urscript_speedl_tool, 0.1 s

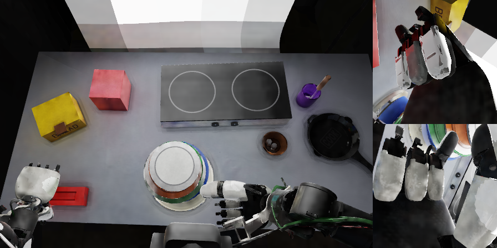R 23 646 81, -75 16 64, -12 -99 10, 22, tips 44 96 66, 46 47 71, 26 75 5, 39 74 -10, 51 73 -28. L -421 808 101, -2 100 0, 1 0 100, 76, tips 14 -123 79, 16 -22 82, 18 -73 13, 35 -73 3, 51 -72 -7. Camera 870, -3 93 36, 100 4 0

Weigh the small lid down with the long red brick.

speedl(in_tool([0.000, 0.000, 0.000, 0.00, 0.00, 0.00]), a=5) # right
rq_move(181) # right
set_thumb([0.000, 0.000, 0.000]) # right
set_index([0.000, 0.000, 0.000]) # right
set_middle([0.000, 0.000, 0.000]) # right
set_ring([0.000, 0.000, 0.000]) # right
set_little([0.000, 0.000, 0.000]) # right
speedl(in_tool([-0.016, -0.009, 0.113, 0.00, 0.00, 0.00]), a=5) # left
rq_move(38) # left
set_thumb([0.000, 0.000, 0.000]) # left
set_index([0.000, 0.000, 0.000]) # left
set_middle([0.000, 0.000, 0.000]) # left
set_ring([0.000, 0.000, 0.000]) # left
set_little([0.000, 0.000, 0.000]) # left
